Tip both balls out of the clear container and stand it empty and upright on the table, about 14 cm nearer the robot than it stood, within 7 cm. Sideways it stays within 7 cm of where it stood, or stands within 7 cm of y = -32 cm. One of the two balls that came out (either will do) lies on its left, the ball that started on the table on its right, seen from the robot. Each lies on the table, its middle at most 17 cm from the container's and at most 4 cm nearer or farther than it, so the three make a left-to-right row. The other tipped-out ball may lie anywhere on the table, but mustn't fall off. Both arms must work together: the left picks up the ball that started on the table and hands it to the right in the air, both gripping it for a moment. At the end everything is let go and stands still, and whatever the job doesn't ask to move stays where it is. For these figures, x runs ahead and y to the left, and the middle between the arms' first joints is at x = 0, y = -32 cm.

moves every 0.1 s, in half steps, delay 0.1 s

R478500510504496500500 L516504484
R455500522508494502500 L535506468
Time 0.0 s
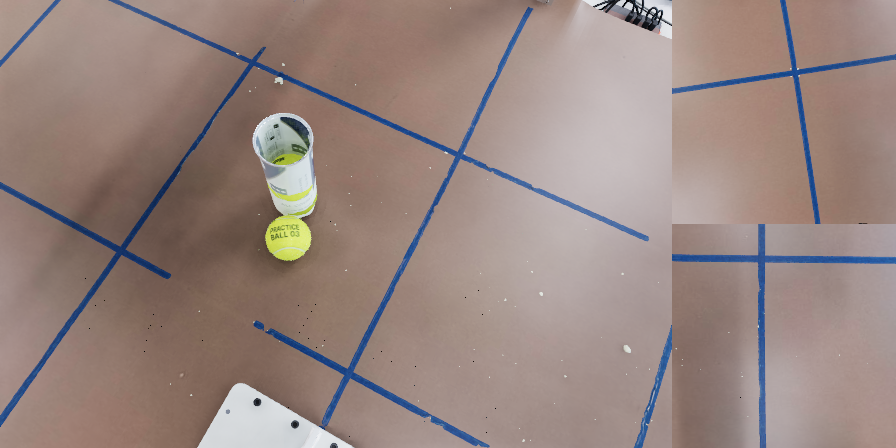C570 R714647214502600492589495455087 L350634417503600507580502440087

R409498542516486505500 L555510447498498501500
R373498560523480505500 L572512431
R339496576531474506500 L581514422498496501500
R314496585533472507500 L586516415
R299494591536468508500 L589516413498494501500
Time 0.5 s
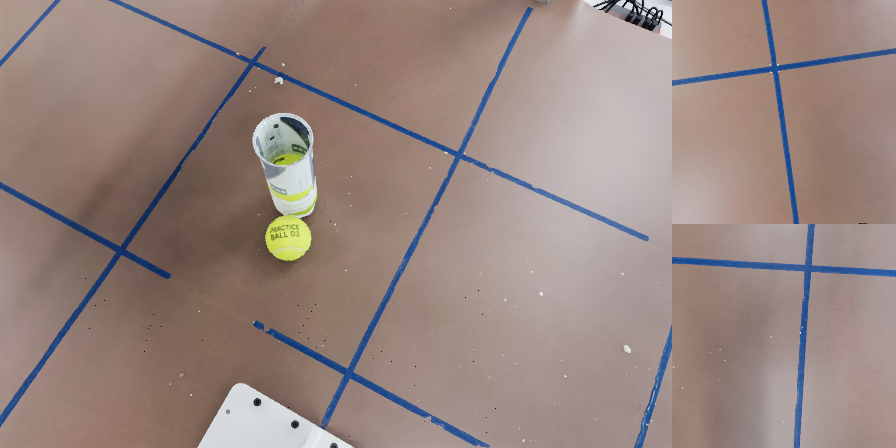C570 R701647221501600501592500462087 L358636409502600506580502441087

R289494594539468509500 L590516410
R286492596539468509500 L592516409
R284492597540468510500 L592516409498496501500
R284492597540466510500 L593516411497496499500
R282492598540466510500 L593516411
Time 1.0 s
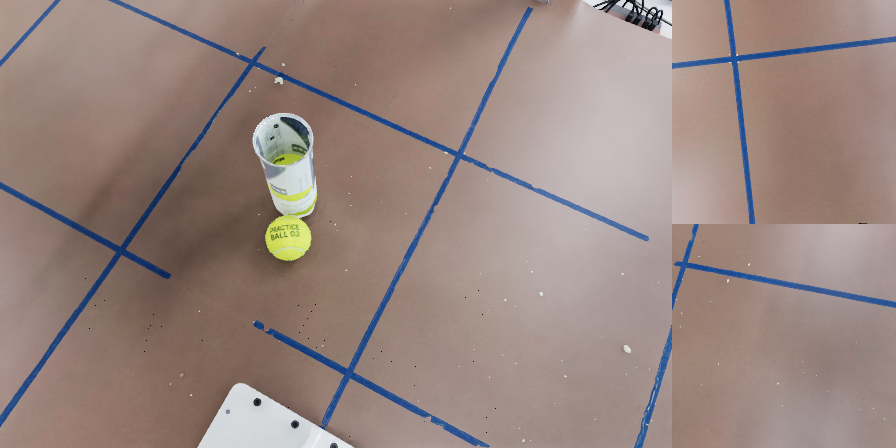C570 R667646237494597523598510480087 L373638395502600505582502443087

R281492596540466510500 L593516411497496499500
R281492596540466510500 L592516409498496501500
R281492596540468510500 L592516409498494501500
R281492596540468510500 L592516409
R280490599540468510500 L592516409498494501500
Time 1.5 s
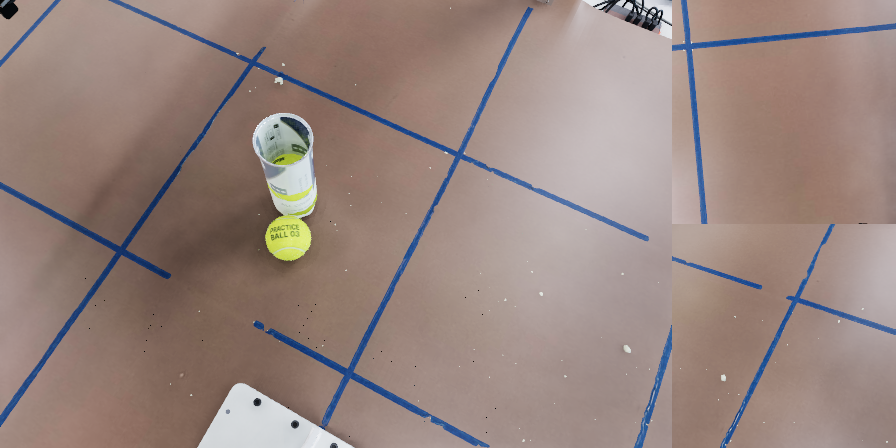C570 R635646252485590540599516501087 L386641382501600504583501445087

R280490597540468510500 L592516409
R281490596541466509500 L592516409498496501500
R281490596541466509500 L593514411497496499500
R281490596541466509500 L595514410
R281490596540466510500 L593514411497496499500
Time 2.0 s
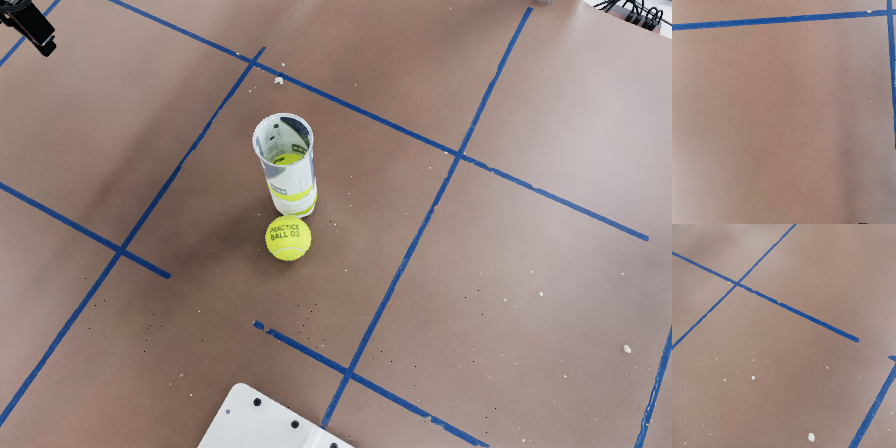C570 R606645265474581553596518519087 L399643369501600503585501447087

R281492596540468510500 L593516411
R283492595540468510500 L593516411498496501500
R283492595540468510500 L594516408498496501500
R283492595539468509500 L594516408498496501500
R283492595539468509500 L594516408498496501500
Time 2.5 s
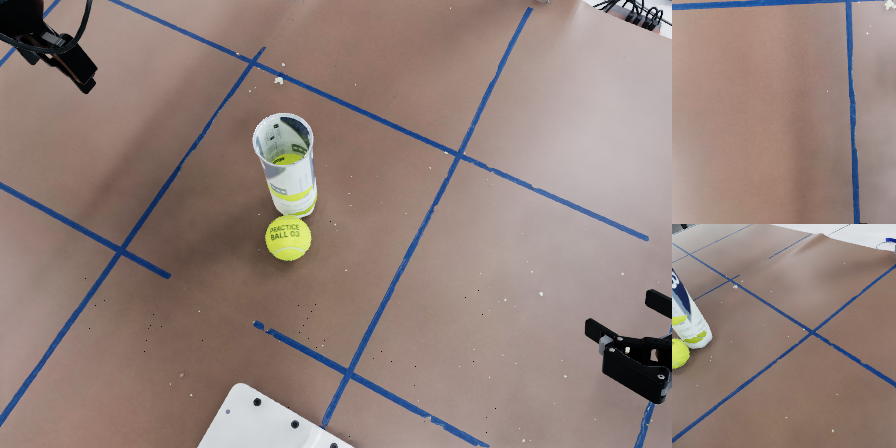C570 R570644281459565563589516541087 L414646355501600502586501449087

R283492595539468509500 L592516409498496501500
R283492595541466508500 L592514409498496501500
R283492595541466508500 L592514409497494499500
R283492595541466508500 L587514417
R283494595539468509500 L579512423
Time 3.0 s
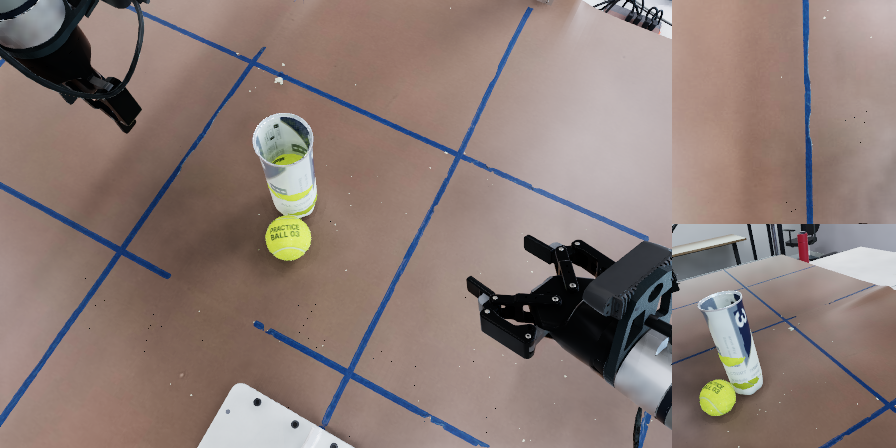C570 R541643294446552567581510557087 L426648343500600501587500451087

R286502600536470508500 L556508444
R291510605534472509500 L537506464
R309528608526480506500 L523502479
R327544612518486504500 L512500489
R362548598511492503500 L506500494
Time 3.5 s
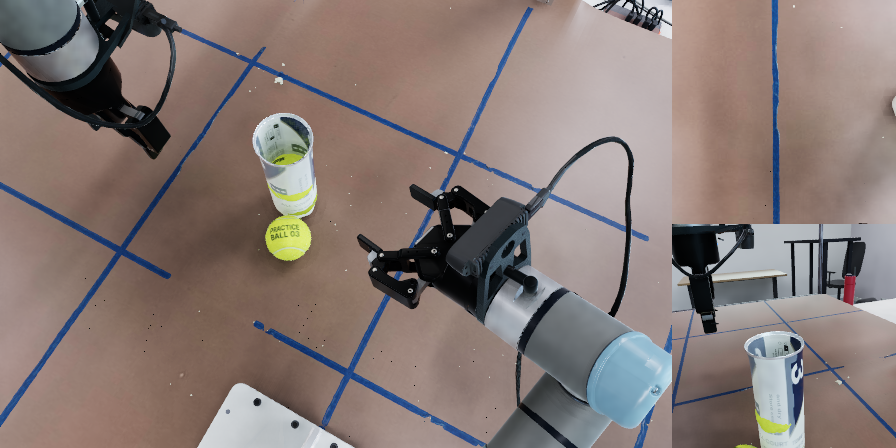C570 R510645310435537566571502570087 L434650335500600500588500452087

R391546584505494502500 L504500495
R427534558
R454520536
R474510519
R486504508
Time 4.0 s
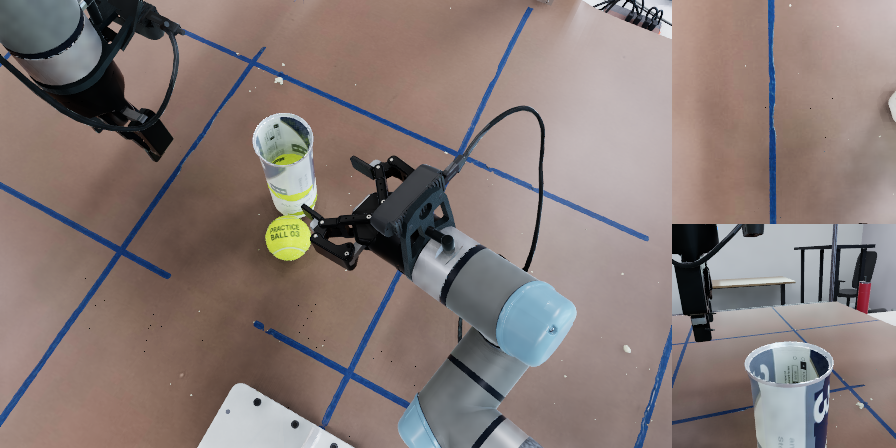C570 R495651321432535565569500572087 L435650334501600500588500452087

R492502502
R494500501
R496500500
hold
hold
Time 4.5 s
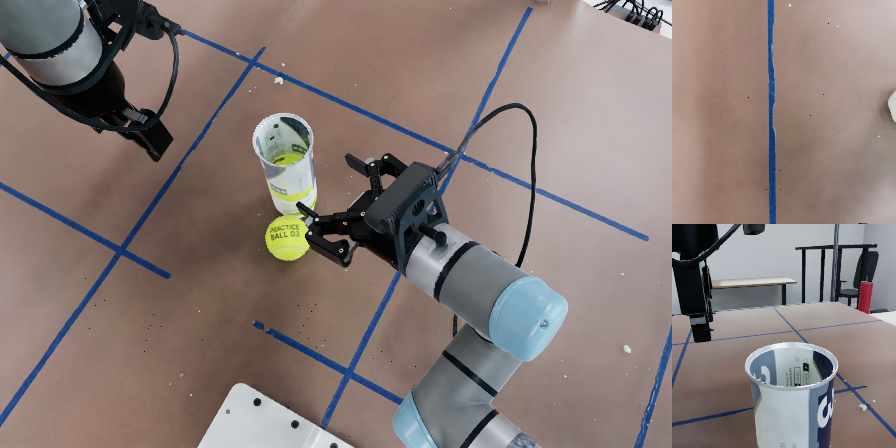C570 R494652322432534565569500572087 L435650334501600500588500452087

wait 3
R483504511
R462510523
R446520539
R435526551
R431530558
R433532561
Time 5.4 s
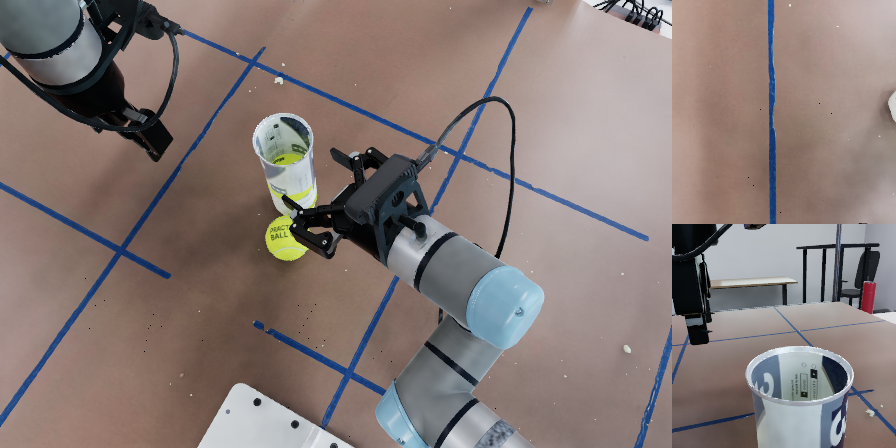C570 R487654327432534565569500572087 L435650334501600500588500452087

R445526553
R455522543
R471514530
R481508519
R490504510500502500460
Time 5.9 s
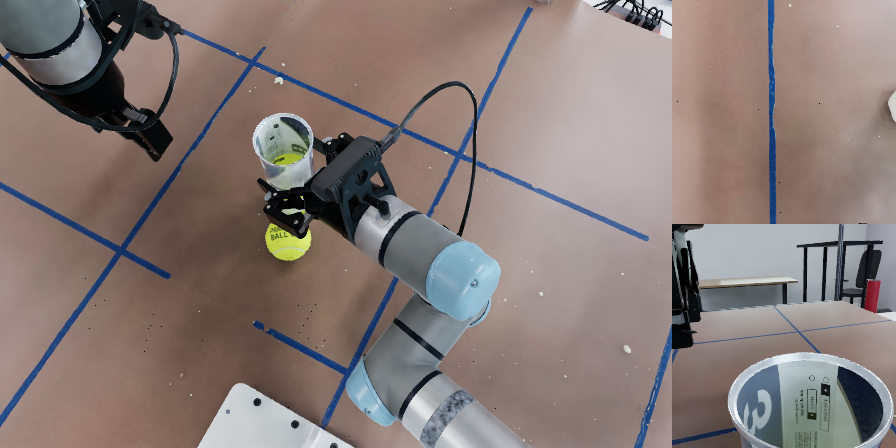C570 R480657333432534565569500572087 L435650335501600500588500452087

R494502506500502500460
R497500504500502500460
hold
R500500500500500500460
R500500500500500500460
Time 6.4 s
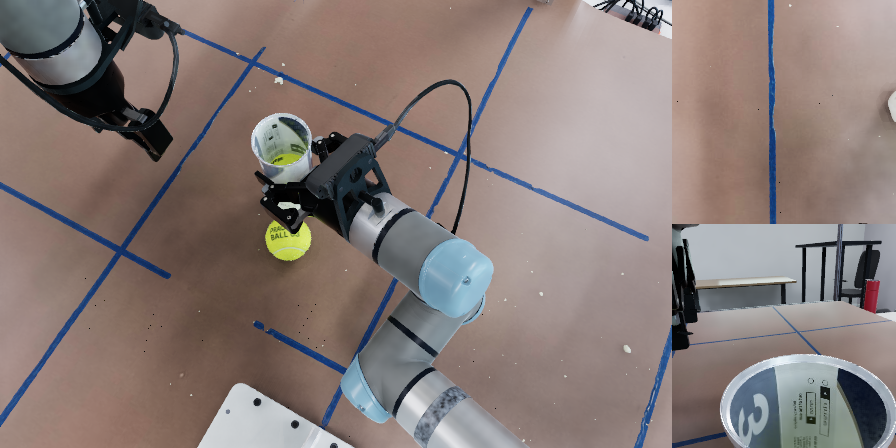C570 R479658334432534565569500572075 L435650335501600500588500452087

R500500500500500500460
hold
R501478506
R501454511
R506420515
R514396517
R535392485500494500490 L518502490
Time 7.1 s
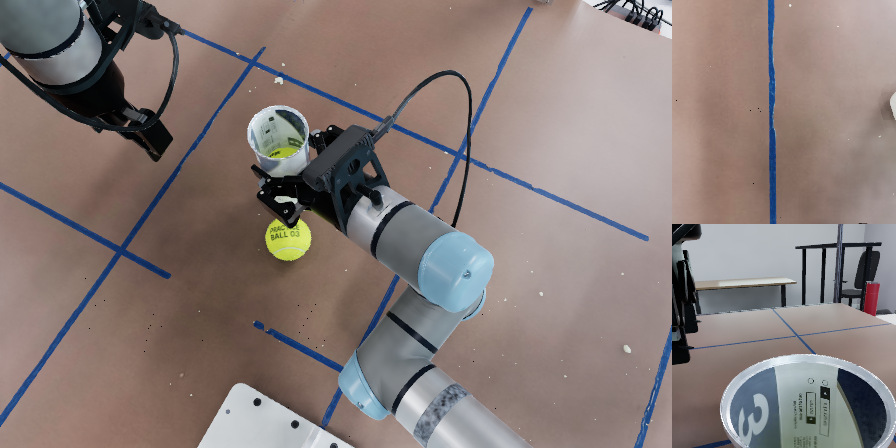C570 R479651335432534565569500572075 L435650335501600500588500452087

R554394453500488500490 L537506480
R579414402500482500490 L562510464
R597434365500478500490 L585514451
R609462336500476500490 L598518442
R615484317502476499490 L607518437
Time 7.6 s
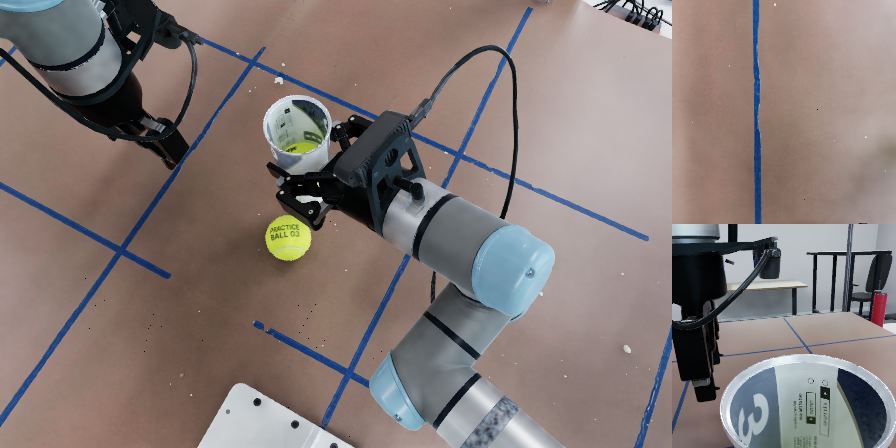C570 R487639326428534561565500576075 L441651331501600500588500452087

R613512309502476499490 L611520435
R610532304502476499490 L612520434
R599548310500476500490 L614522434
R595554319500478500490 L614524434
R579550348500482500490 L611532433
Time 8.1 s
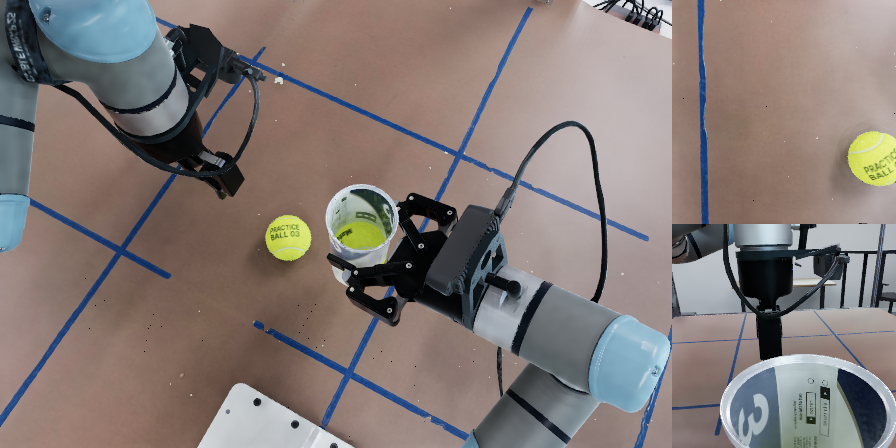C570 R503641298421535551555500584075 L457654322501600500588500452087

R564542374500486500490 L608538435
R543528415500490500490 L600556441
R528516446500494500490 L591570446
R515508469 L574574455
R508502485 L561574465
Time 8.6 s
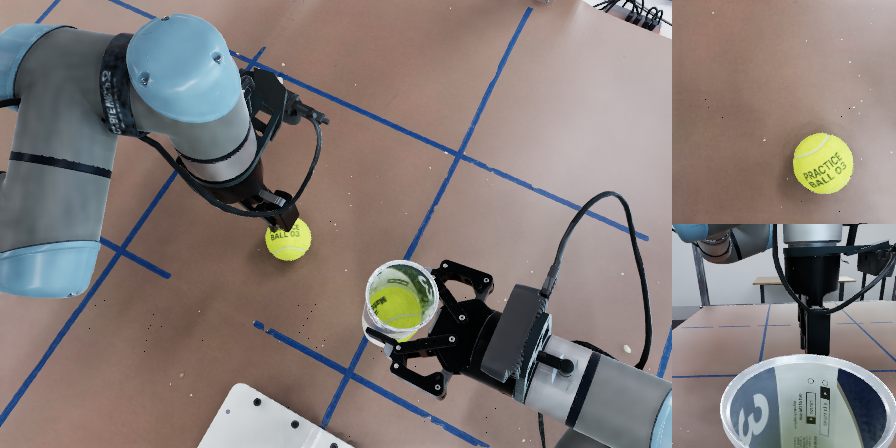C570 R512648281418535546549500587075 L474662312500600501588500452087

R504500491 L541556475
R503498496 L525536484
L515520490
L508510493
L504504495
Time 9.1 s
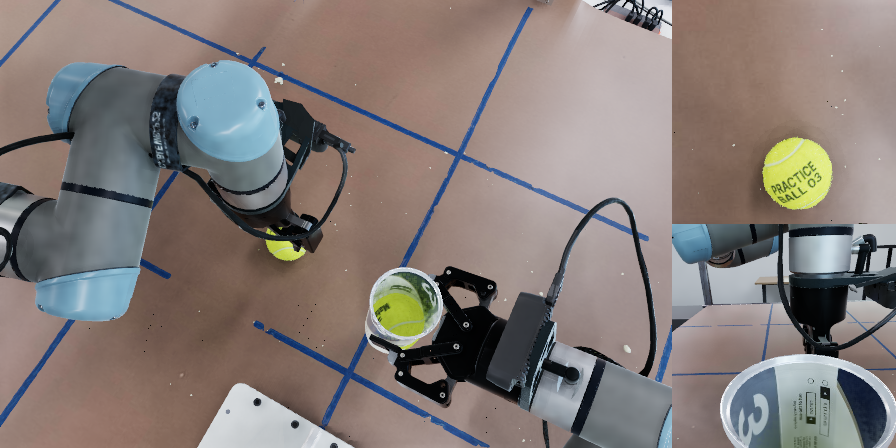C570 R513648280418535545548500588075 L479668310500600501588500452087

L503502496
L503500496
hold
hold
hold
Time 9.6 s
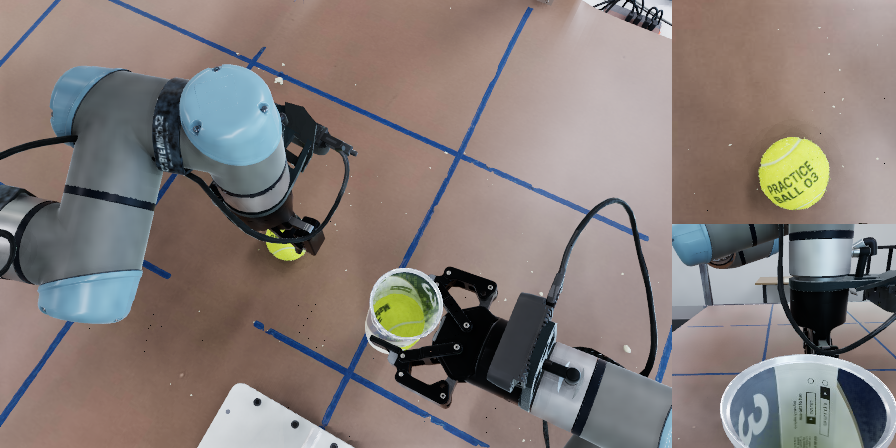C570 R513648280418535545548500588075 L479669309501600500588500452087

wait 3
L508520514
L515538528
L517564532
L518580533
L513590525
L510594518
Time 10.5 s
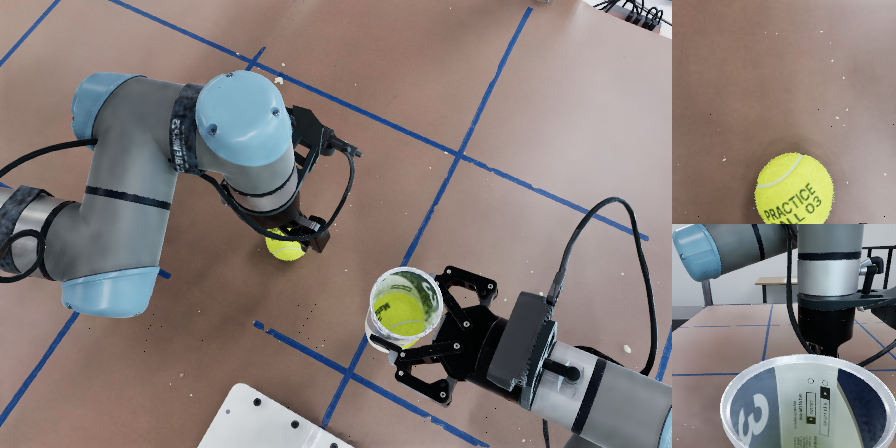C570 R513647280418535545548500588075 L481675312500600500588500452087

L504580512
L503566505
L501546502
L500528500
L500516500498500501460
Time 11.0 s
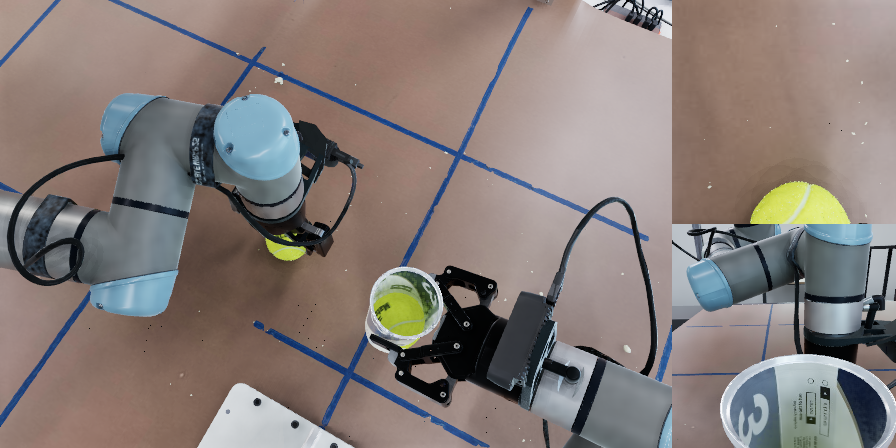C570 R513647280418535545548500588075 L482686314500600500588500452087

L500508500498500501460
L500504500498500501460
hold
L501500502500500500460
L499500503500500500460
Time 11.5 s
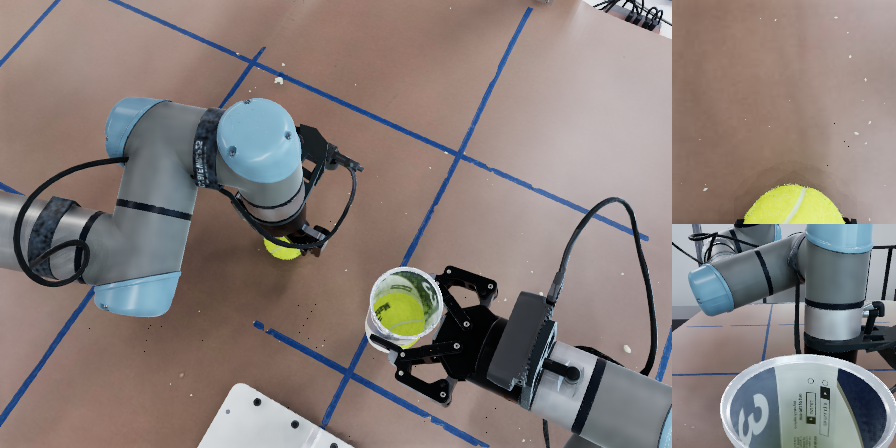C570 R513647280418535545548500588075 L482688313500600500588500452066

L499500503500500500460
L499500503500500500460
R499502498 L495476507
R499502498498500496490 L491452512
R499502498495498491490 L480414522498500496490
R498502496493498488490 L471384530496498493490
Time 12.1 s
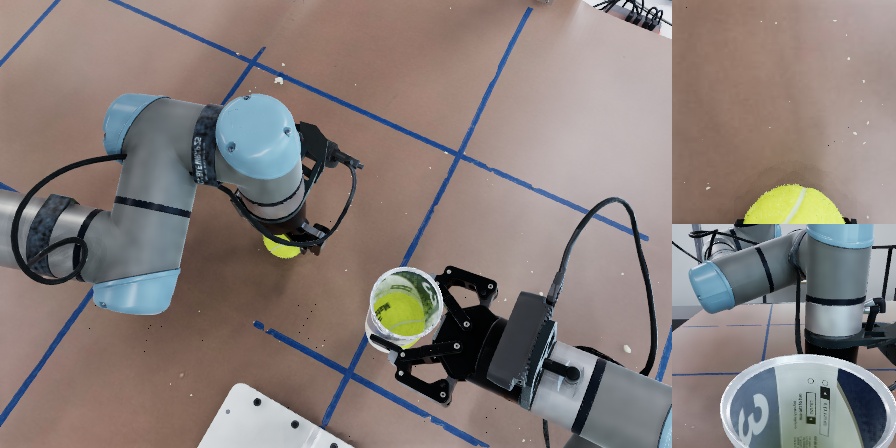C570 R513648280418536545548500588075 L481685314500600499587499452066

R499504494486494474490 L459372543489498479490
R500504496480492463490 L452368551481498465490
R502514492467488443490 L446378556472500449490
R502522487455484426490 L446390559467500438490
R505540484443482412490 L443398558464500433490
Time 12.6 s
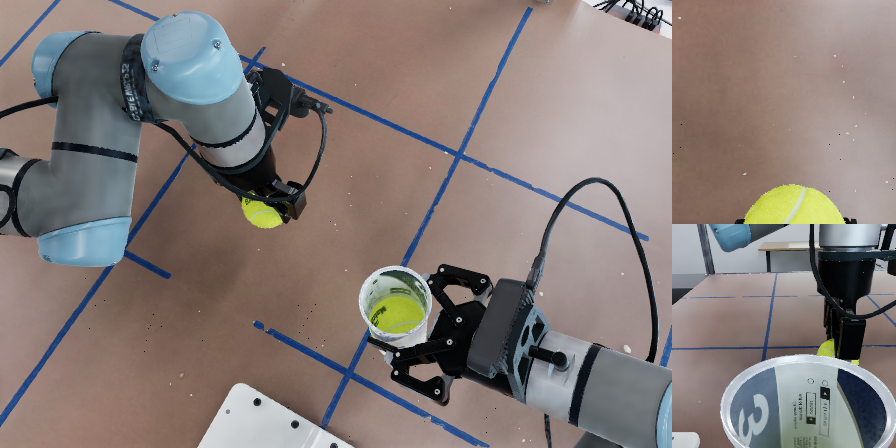C570 R512650279425555537545501589075 L475667321517598490586481453066

R507550480437482405490 L443404558462500430490
R512568475430482401490 L439406560462500430490
R515584474425482395490 L438408561461502428490
R518604470419484392490 L435410560461502428490
R519620467413484386490 L433410561461502428490
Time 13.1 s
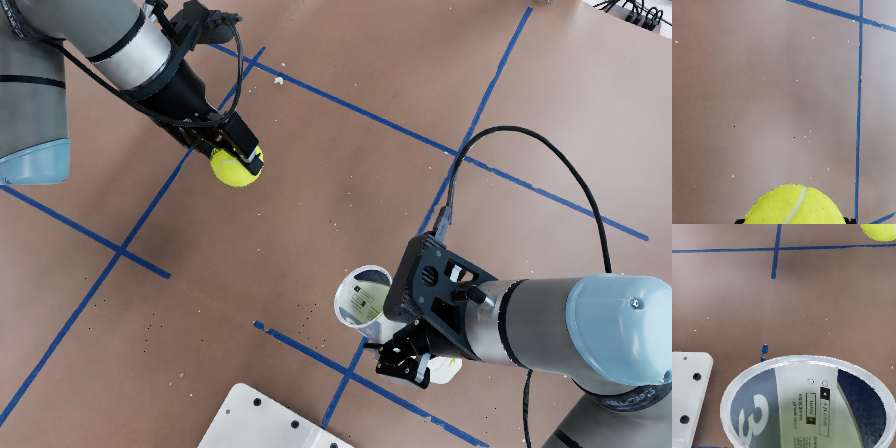C570 R513659277457590510540509591075 L468653330551581472572442462066

R518628465415488389490 L432410560461502428490
R517630468419492392490 L430410561461500428490
R514610472431494406490 L433412561462500430490
R513586477444496421490 L435412560462502430490
R509552484460498440490 L442424552467502438490
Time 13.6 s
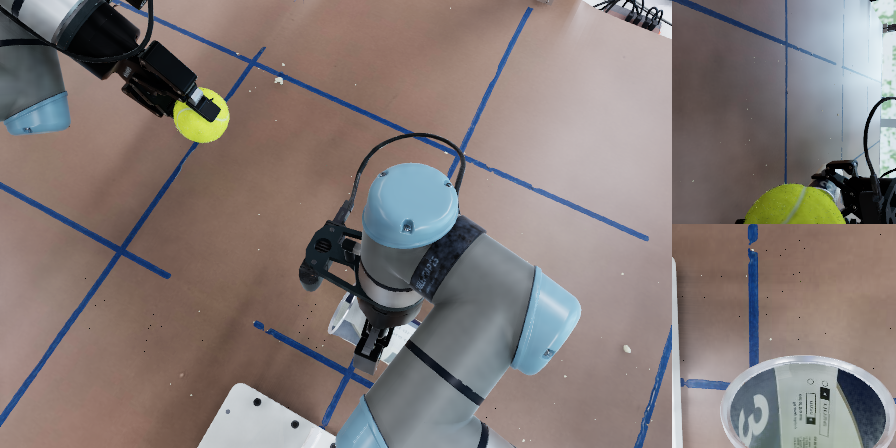C570 R515677274504597474544522587075 L461641338574554460547416475065

R506526490470498453490 L451434545471502447490
R505508493477498462490 L464454531480502463490
R504496495484500470490 L476470520488500477490
R506490494487500475490 L488482511493500488490
R509488495490500481490 L494490506497500495490
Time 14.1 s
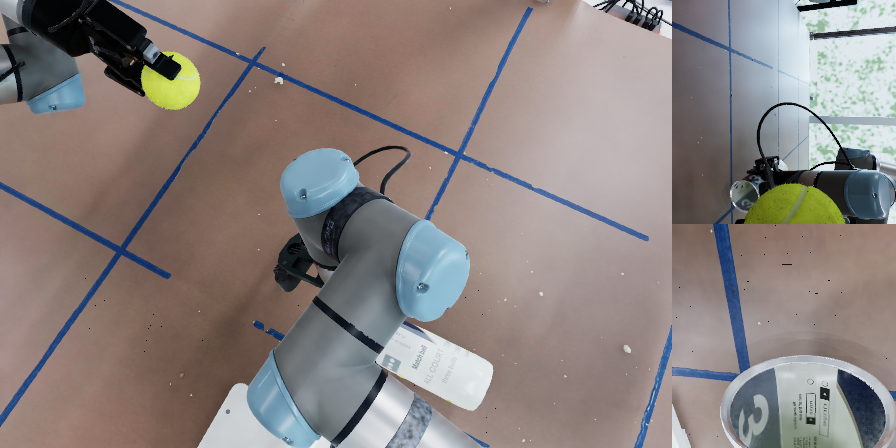C570 R516682272527587459549524584075 L454632344584528454525404487065

R512486493490500482490 L497494504
R514486492491500484490 L499496503
R521484489490500482490
R525482487490500481490
R533478482488500477490
